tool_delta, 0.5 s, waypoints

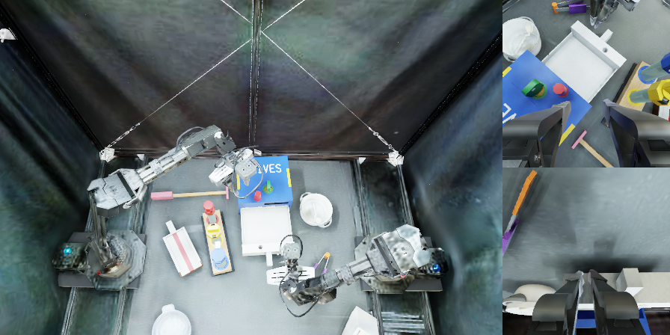R 137 1176 213, -4 82 57, -100 -1 -6, 4. L -17 994 420, 34 85 -41, -71 -5 -70, 37. Camera 1228, 1 90 44, 100 -2 0

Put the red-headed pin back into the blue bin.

R500500500500500500499 L496454558507500496499
